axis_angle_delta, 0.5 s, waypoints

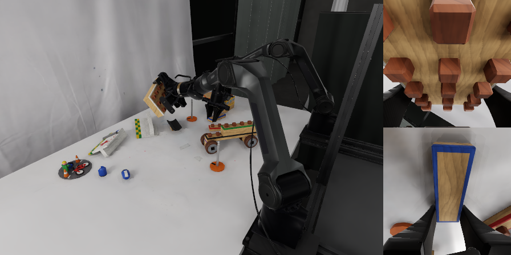R 437 -171 17, 6 26 -96, -96 28 1, 31. L 571 16 176, 92 -25 -29, 37 39 84, 95. Camera -47 715 497, 50 -73 -47, -83 -56 0

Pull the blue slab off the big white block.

right position: 0.2 0.0 0.0; rotation: 0.33 -0.91 -0.26 0.5; gripper: 5.0
left position: 0.0 0.0 0.0; rotation: 0.09 0.83 0.55 0.1; gripper: 5.5
